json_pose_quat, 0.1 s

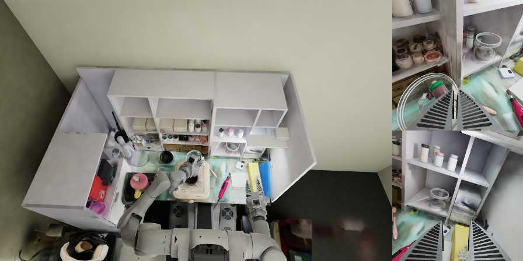R 361 -269 252, 93 -4 -37, 7 -96 28, 47. L 517 36 175, 65 -39 -66, -52 -86 0, 5. Camera -87 41 1482, 54 2 -84, 3 -100 0
{"right": {"position": [0.361, -0.269, 0.252], "rotation": [0.094, 0.821, 0.109, 0.552], "gripper": 0.047}, "left": {"position": [0.517, 0.036, 0.175], "rotation": [0.110, 0.876, -0.245, 0.401], "gripper": 0.005}}

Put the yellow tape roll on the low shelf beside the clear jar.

{"right": {"position": [0.394, -0.243, 0.226], "rotation": [0.055, 0.819, 0.069, 0.567], "gripper": 0.048}, "left": {"rotation": [0.109, 0.876, -0.245, 0.401], "gripper": 0.000}}
